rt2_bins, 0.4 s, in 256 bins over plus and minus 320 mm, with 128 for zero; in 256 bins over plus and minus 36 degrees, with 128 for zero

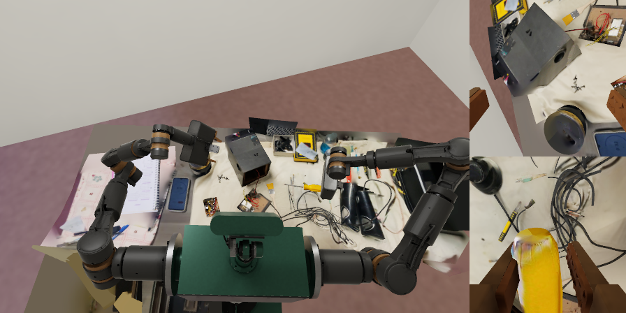R 326 -344 192, -4 -13 -99, -97 22 1, 26. L 415 99 333, 24 -53 -81, -87 26 -43, 72. Camera -130 32 1237, 50 -1 -87, 2 -100 2

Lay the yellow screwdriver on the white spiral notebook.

0 128 128 128 128 128 128 255 112 121 116 126 161 93 0
